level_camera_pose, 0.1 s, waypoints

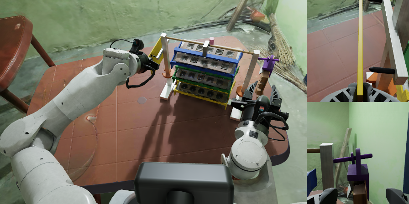R 255 557 397, 43 5 90, 90 0 -43, 45. L -102 614 615, 33 65 69, 91 -1 -42, 4. Camera 851, -12 82 56, 99 14 0
R564639349543505590590500457045 L474654404533565569591499458004

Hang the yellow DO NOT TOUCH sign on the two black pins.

R564639349542506590590500457046 L475653404532564569591499458000
